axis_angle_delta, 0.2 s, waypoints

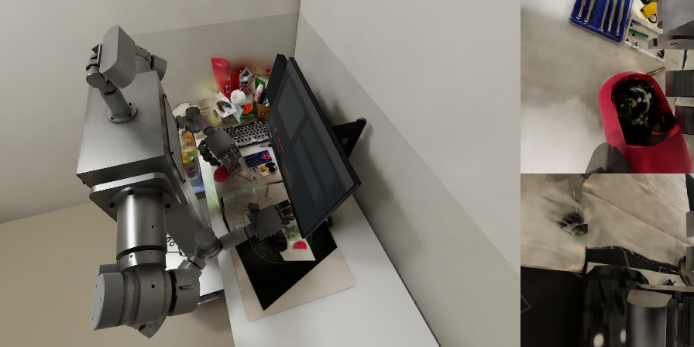R 347 -110 36, 11 53 -84, -94 33 9, 85, tips -60 -46 148, -84 -142 146, -61 -163 144, -6 -90 64. L 223 139 72, -7 -5 -100, 74 -67 -1, 48, tips -57 82 129, -68 144 127, -40 155 127, -11 105 32. Camera 181 -537 973, 16 55 -82, 96 -28 0

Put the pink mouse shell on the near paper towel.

right position: 0.0 0.3 0.0; rotation: 0.38 0.61 0.70 0.7; gripper: 8.7; thumb: 0.0 0.0 0.0; index: 0.0 0.1 0.0; middle: 0.0 0.0 0.0; ring: 0.0 0.0 0.0
left position: 0.0 0.0 0.0; gripper: 4.7
